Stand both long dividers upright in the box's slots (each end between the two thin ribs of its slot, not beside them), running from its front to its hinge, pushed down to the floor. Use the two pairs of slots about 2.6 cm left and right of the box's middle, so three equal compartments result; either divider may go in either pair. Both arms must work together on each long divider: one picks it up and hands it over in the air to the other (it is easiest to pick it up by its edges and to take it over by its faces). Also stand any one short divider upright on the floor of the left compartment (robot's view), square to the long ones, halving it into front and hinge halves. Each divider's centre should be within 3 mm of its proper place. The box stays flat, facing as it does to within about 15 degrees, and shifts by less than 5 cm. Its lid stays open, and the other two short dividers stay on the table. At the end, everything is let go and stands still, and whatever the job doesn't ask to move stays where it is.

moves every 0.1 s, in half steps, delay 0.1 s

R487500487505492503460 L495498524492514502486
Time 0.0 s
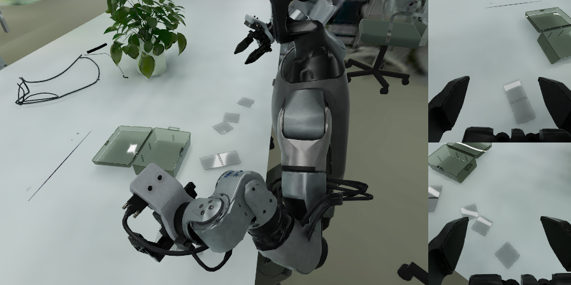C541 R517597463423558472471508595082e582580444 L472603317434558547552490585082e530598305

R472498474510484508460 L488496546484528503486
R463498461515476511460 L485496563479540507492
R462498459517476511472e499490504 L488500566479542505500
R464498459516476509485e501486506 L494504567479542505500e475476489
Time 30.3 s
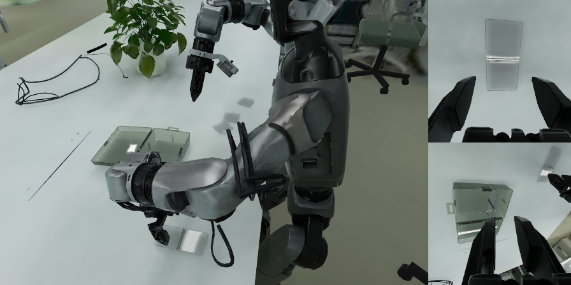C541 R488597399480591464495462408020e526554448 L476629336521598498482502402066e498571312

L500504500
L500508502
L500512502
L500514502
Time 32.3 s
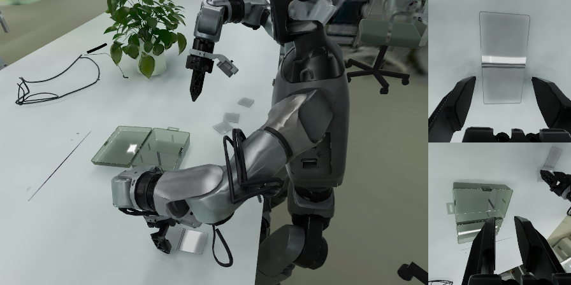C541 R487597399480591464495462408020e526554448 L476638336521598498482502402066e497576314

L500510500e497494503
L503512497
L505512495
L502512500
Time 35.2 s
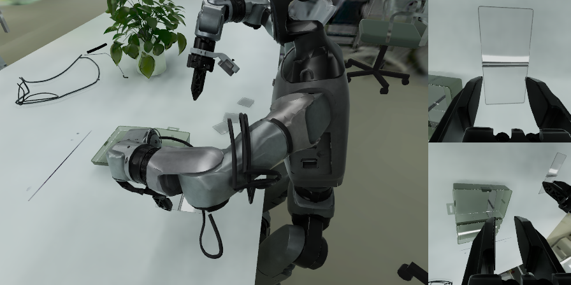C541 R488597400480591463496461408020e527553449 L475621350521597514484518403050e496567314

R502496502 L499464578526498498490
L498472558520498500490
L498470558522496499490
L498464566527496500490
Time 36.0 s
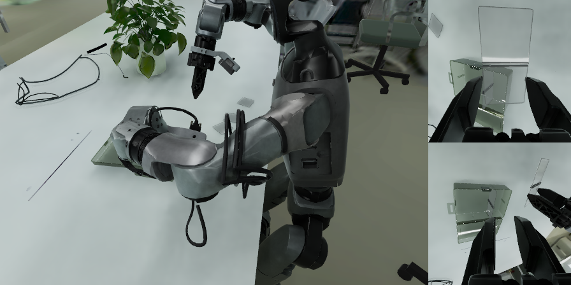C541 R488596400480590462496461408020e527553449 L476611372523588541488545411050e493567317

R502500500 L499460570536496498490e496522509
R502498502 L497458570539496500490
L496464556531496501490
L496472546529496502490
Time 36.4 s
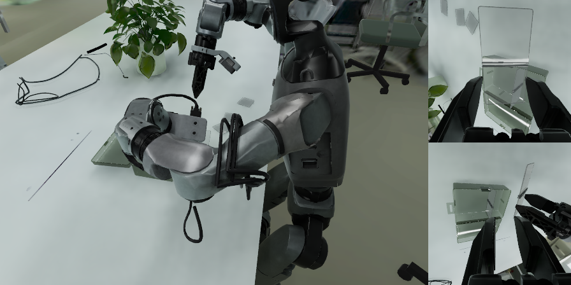C541 R489595400480590462496460408020e528553449 L476605384524577559492562422050e493571319

L497474542529496502490
R502498500498500500500 L497474542529498502490
L496480528521498502490
L497482523521498502490
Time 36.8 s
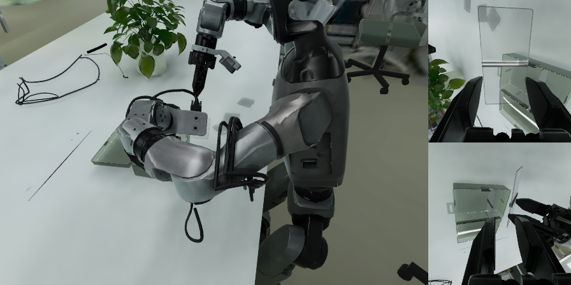C541 R489595400480590461496460408020e528553449 L476602390523567571494574433050e492573320

L497484521521498502490
R502500502 L497484521521498503490
L496484519519498502490
L496484517517498502490
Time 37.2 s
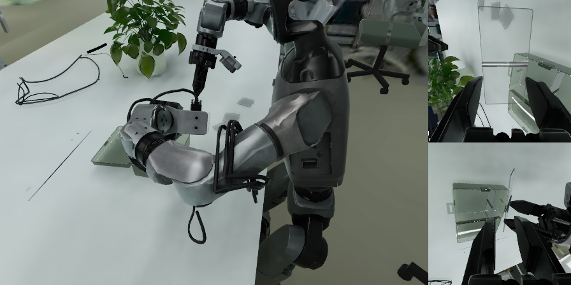C541 R489595400480590461496460409020e528553449 L476601393522558578496581441050e493575320

L498484517523498501490
R502498500498498500500 L495486515529496502490
R502498502 L497486515531496501490
L496484511521500503490
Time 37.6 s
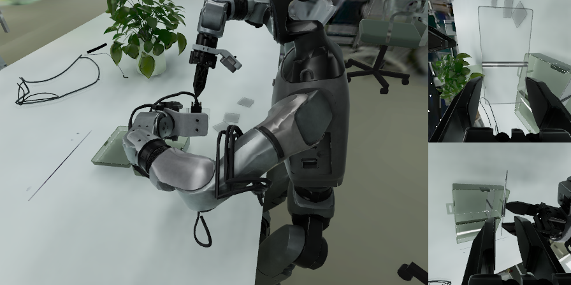C541 R490595400480590460497459409020e528553450 L476599395521547586498588452050e494578319

L497486507511500504490
L497490503
L498490502
L498492502
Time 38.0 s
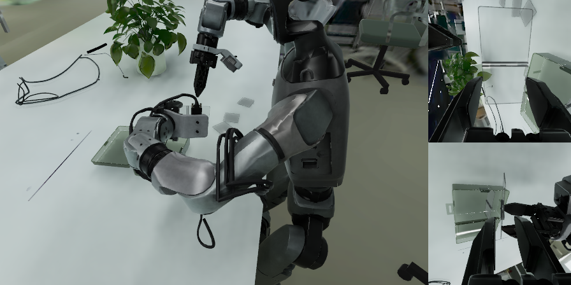C541 R490595400480590460497459409020e529553450 L476598395521542589498591458050e494579319

L498492502
L498494500
hold
hold
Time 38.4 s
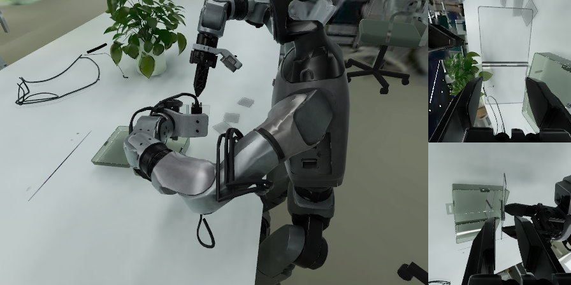C541 R490595400480590460497459409020e529553450 L476598396520541589497591459050e494579319

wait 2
R498504498
R497508497496500499500
R497512495
R497514495496500501500
R496512493496498501500
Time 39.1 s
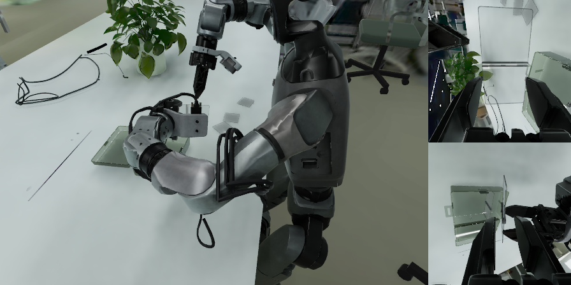C541 R489596400481589458496457410020e529554450 L476598396520541589497591459050e494579319

R498512492
R498512492
R496512493
R496512491
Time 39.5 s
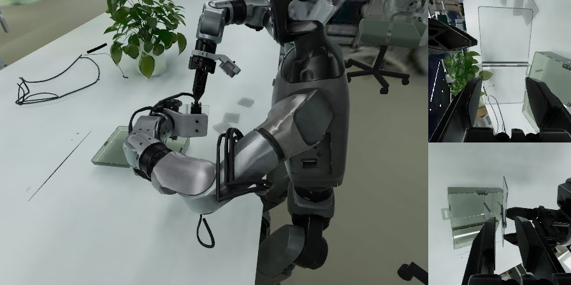C541 R489598399481588456497455411020e528555450 L475598396520541589497591459050e494579319

R498514490
R498514492
R499512494
R499512494
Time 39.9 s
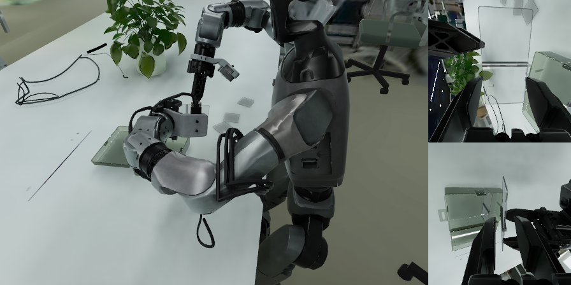C541 R488600397481588456497455411020e527556450 L475598396520541589497591459050e494579319

R499514494
R498516492
R498516492
R501512494
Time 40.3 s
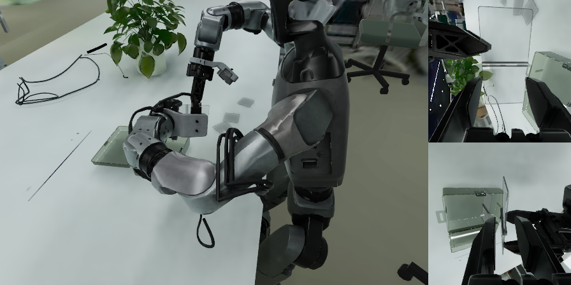C541 R488602397481588456497455411020e526557449 L475598396520541589497591459050e494579319

R502508498
R502504498
R502504498
R503504497
R503504497
hold
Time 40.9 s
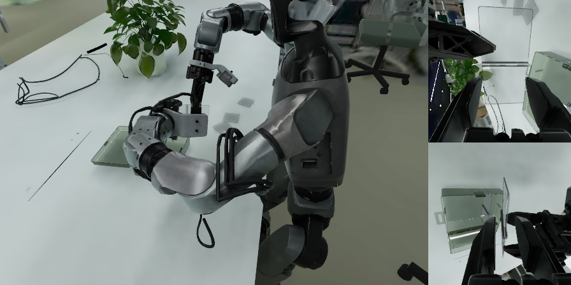C541 R488603396481588456497455411020e526558449 L475598396520541589497591459050e494579319

hold
R500500500500500500480
R500500500500500500480
R500500500500500500493
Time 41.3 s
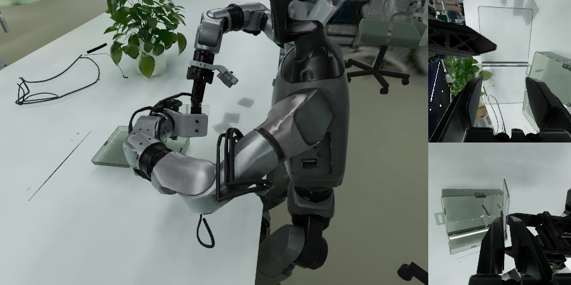C541 R488603396481588457497455411004e526558449 L475598396520541589497591459050e494579319

hold
hold
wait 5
L502500500500500500518
L502500498500500500518
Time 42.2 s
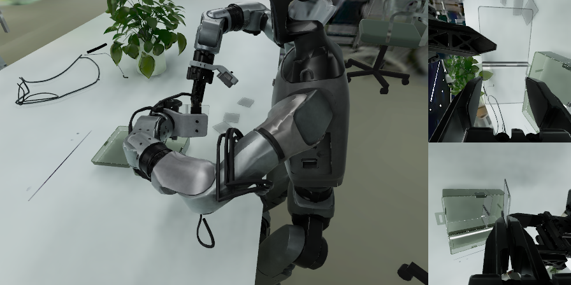C541 R488603396481588456497455411001e526558449 L475598395520541589497591459052e494579319

L502496491500500500512
L500492484
R479518509516506497500 L502482465
R460536515529512494500 L503474450
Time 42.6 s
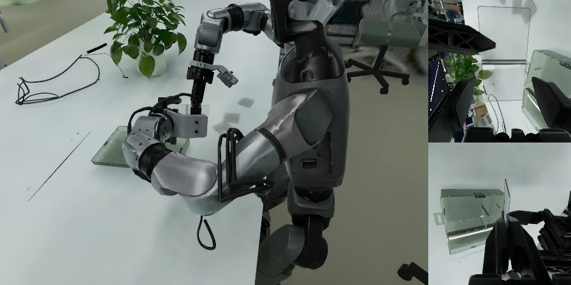C541 R488603396481588457497456410001e525558448 L475597393519542589496591458066e495578318

R447546520535518492500 L508470435504504499500
R445546529537520492500 L515474427504508499500
R457534526530516495500 L513478440506508499500
R459532526528516496500 L520484451509512502500
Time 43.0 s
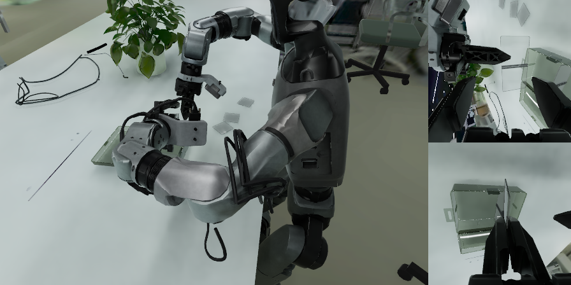C541 R481610398484596475489473404001e517559442 L476592382520541589494591459066e498574312

R459532526528516496500 L523490458511514502500
R460530521528514496500 L523496458509512504500
R464526522522514497500 L515498474505508503500
R474520520518510498500 L508500488
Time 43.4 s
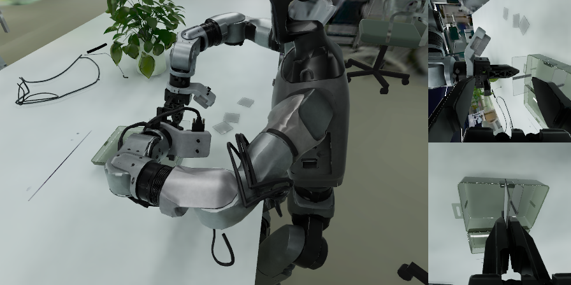C541 R475616400487599490481488402001e511561436 L479590375526536590490593465066e500574310

R479516517515508501500 L501502496
R483512514513504501500
R484510510509504502500
R486508509508502500500
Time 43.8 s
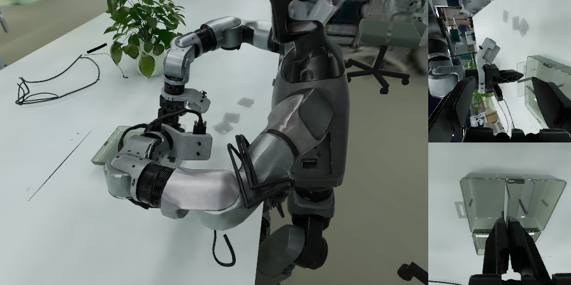C541 R473620402488599498477495403001e509562432 L480590374527536589489593466066e501574309

R488506509508502500500
R488506509508502500500
R488504509509502502500
R490500508507502503500
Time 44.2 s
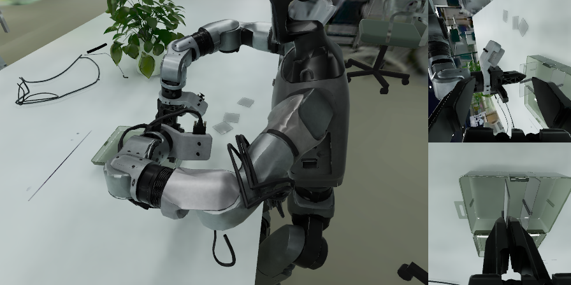C541 R472622403489599501476498403001e508563430 L480590374527536589489593466066e501574309

R492498508
R493496506
R495496503
R495494503
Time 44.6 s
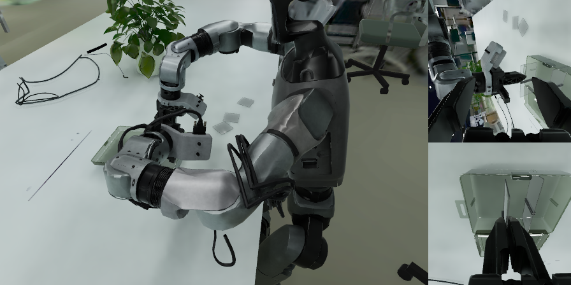C541 R471622403489599502475500403001e508563429 L480590374527536589489593466066e501574309

R495494503
R497496503
R498498502
hold
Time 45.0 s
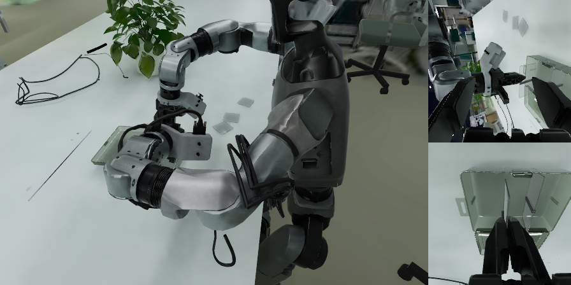C541 R470622403488599503475500403001e508563429 L480590374527536589489593466066e501574309

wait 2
R500502502
R501504504501500504500
R501506504
R500508502501502504500
R502510502
R502510502
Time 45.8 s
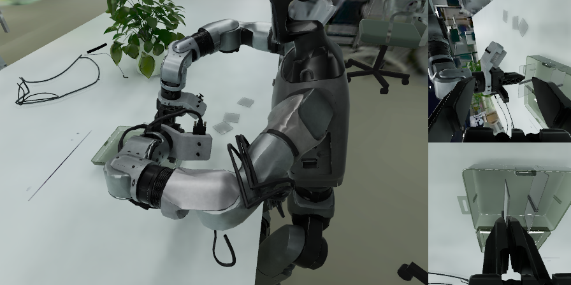C541 R470622404486599505475501403001e508563430 L480590374527536589489593466066e501574309

R502510502
R502510500
R502514500
R502516500
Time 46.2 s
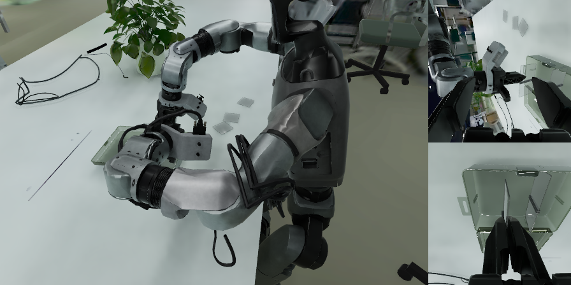C541 R470623405485599505475501403001e508564430 L480590374527536589489593466066e501574309

R502518500
R502518500
R502514500
R500514500
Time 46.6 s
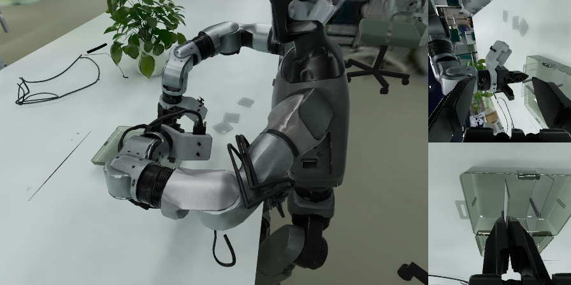C541 R470625404485599505475501403001e508565430 L480590374527536589489593466066e501574309

R500516500
R502516500
R502514502
R502512500
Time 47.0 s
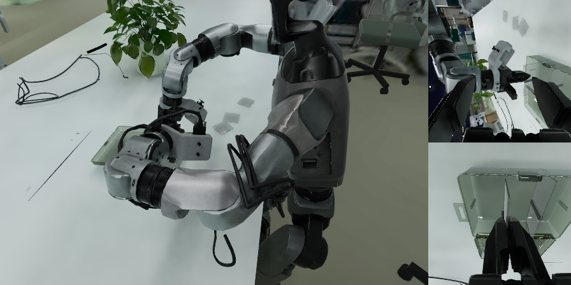C541 R470627404485599505475501403001e508565430 L480590374527536589489593466066e501574309

R502510500
R502508500
R502506500
R502506500
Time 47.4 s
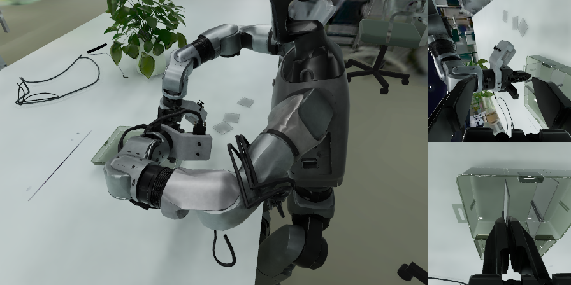C541 R470628404485599505475501403001e508566430 L480590374527536589489593466066e501574309

R502506500
R502504500
hold
hold
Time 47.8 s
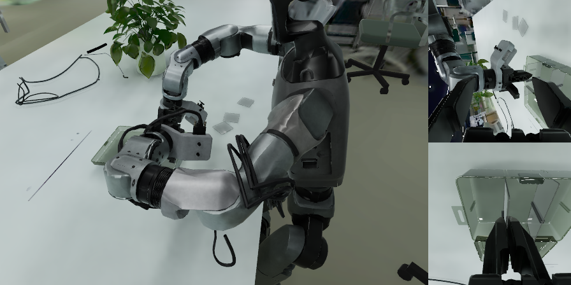C541 R470628404486599505475501403001e508566429 L480590374527536589489593466066e501574309

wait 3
R500502498
R500504498
R500504500
hold
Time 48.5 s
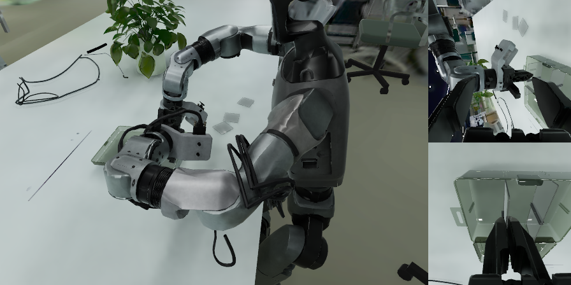C541 R471629404486599505475501403001e508567429 L480590374527536589489593466066e501574309

hold
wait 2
R500504500500502500500
R500506500
R500506500
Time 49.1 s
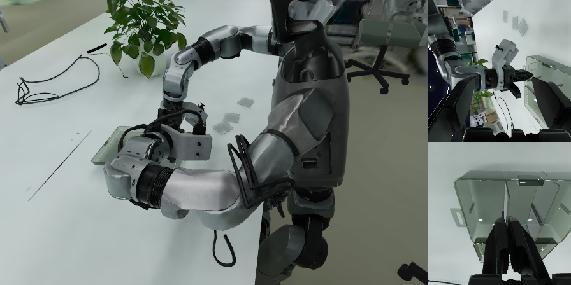C541 R471629404486599505474501403001e508567429 L480590374527536589489593466066e501574309

R500506500
R498506500
R498508500
R500508500
